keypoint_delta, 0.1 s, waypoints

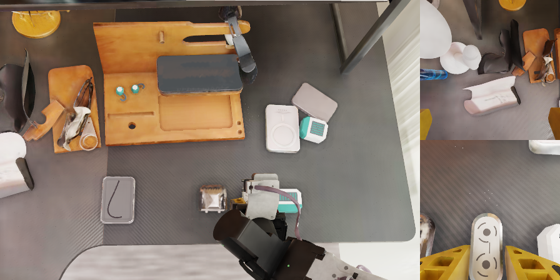R 173 855 183, -1 72 69, 100 -1 3, 26. L -335 556 260, -2 88 47, 100 -1 6, 94. Camera 870, 11 94 34, 99 -11 0

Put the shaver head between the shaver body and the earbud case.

R495483505494500500506500501 L500500500500499500500499500
